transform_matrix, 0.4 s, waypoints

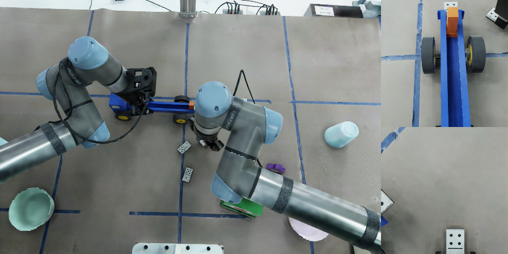R 438 -70 23, 0 0 -100, -72 -70 0, 36. L 549 115 42, 0 -35 -94, -100 1 -1, 33. Camera 195 -22 807, 35 0 -94, 2 -100 1
right matrix: 0.696 -0.718 0.001 0.438 -0.718 -0.696 0.004 -0.070 -0.002 -0.003 -1.000 0.023; gripper: 0.036
left matrix: -0.015 -1.000 0.004 0.549 -0.939 0.013 -0.345 0.115 0.345 -0.009 -0.939 0.042; gripper: 0.033

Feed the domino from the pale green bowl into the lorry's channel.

right matrix: 0.695 -0.719 0.000 0.437 -0.719 -0.695 0.001 -0.069 -0.001 0.000 -1.000 0.016
left matrix: -0.017 -1.000 0.001 0.549 -0.939 0.016 -0.345 0.115 0.345 -0.007 -0.939 0.042; gripper: 0.000
